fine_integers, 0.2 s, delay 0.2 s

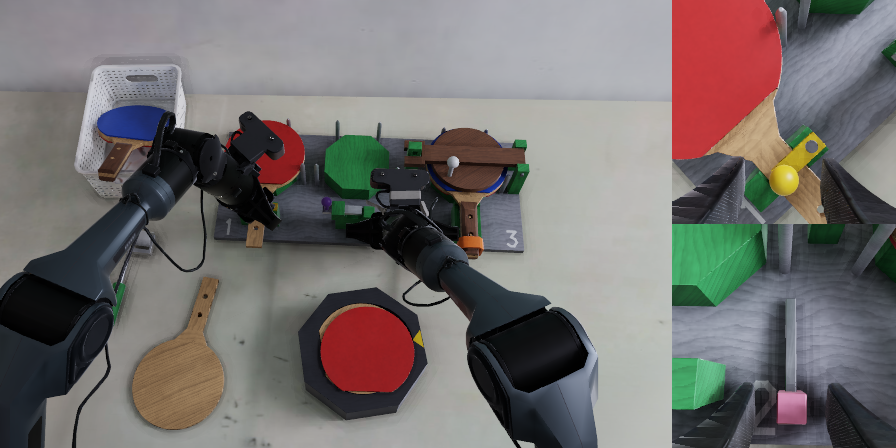R 472 -127 29, 51 0 -86, 1 -100 0, 39. L 486 94 83, 27 -24 -93, -70 -71 -2, 45. Camera -2 -50 946, 46 2 -89, 4 -100 0
47164,-12653,2889,-30283,-104,-8262,3877,48580,9365,8347,27511,-11303,5182,4484

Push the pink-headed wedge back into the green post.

47281,-12436,2919,-30151,-140,-8350,3842,48555,9372,8355,27494,-11314,5161,4586
